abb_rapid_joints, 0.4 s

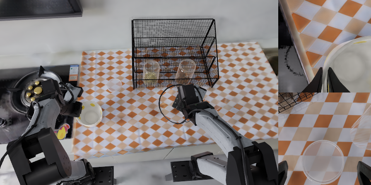R joints 11 72 35 -27 22 38, 277 -244 61, 46 -30 -83, -54 -84 0, 97. L joints 19 86 51 -41 15 32, 293 284 61, 31 -17 -94, -28 -96 8, 9. Camera -46 19 827, 47 -3 -88, -7 -100 0
T_ROB_R: MoveAbsJ [10.6,71.8,34.9,-27.3,22.4,38.4], vmax, fine, tool0;
T_ROB_R: g_MoveTo 97.4;
T_ROB_L: MoveAbsJ [18.8,85.5,51.0,-40.9,14.8,32.1], vmax, fine, tool0;
T_ROB_L: g_MoveTo 8.6;

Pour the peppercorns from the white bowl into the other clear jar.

T_ROB_R: MoveAbsJ [10.6,71.8,34.9,-27.1,22.9,38.6], vmax, fine, tool0;
T_ROB_R: g_MoveTo 97.7;
T_ROB_L: MoveAbsJ [18.6,85.7,50.6,-42.8,16.2,31.3], vmax, fine, tool0;
T_ROB_L: g_MoveTo 0.0;
